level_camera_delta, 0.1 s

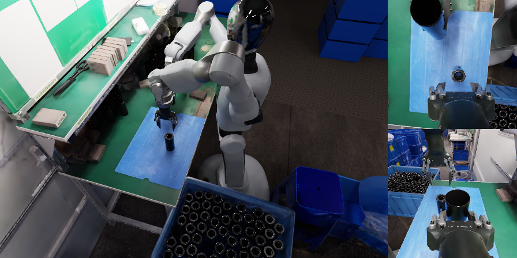R -158 906 917, -19 58 -80, -97 -1 23, 52. L -134 919 766, -1 100 1, 98 1 -22, 67. Camera 1093, 0 77 64, 100 0 0

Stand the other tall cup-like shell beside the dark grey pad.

R523502560499501500478 L505527502499501499501
